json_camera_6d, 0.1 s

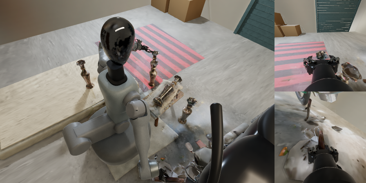R 272 763 1246, 72 61 32, -7 53 -85, 39. L 167 -509 1749, 74 -3 67, 52 66 -54, 96. Camera 1479, 0 -63 -78
{"right": {"position": [0.272, 0.763, 1.246], "rotation": [0.690, -0.590, -0.420, -0.067, 0.526, -0.848], "gripper": 0.039}, "left": {"position": [0.167, -0.509, 1.749], "rotation": [0.430, -0.747, -0.507, 0.521, 0.664, -0.537], "gripper": 0.096}}

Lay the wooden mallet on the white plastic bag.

{"right": {"position": [0.272, 0.764, 1.248], "rotation": [0.689, -0.590, -0.422, -0.069, 0.526, -0.848], "gripper": 0.000}, "left": {"position": [0.167, -0.509, 1.749], "rotation": [0.430, -0.747, -0.507, 0.520, 0.664, -0.537], "gripper": 0.096}}
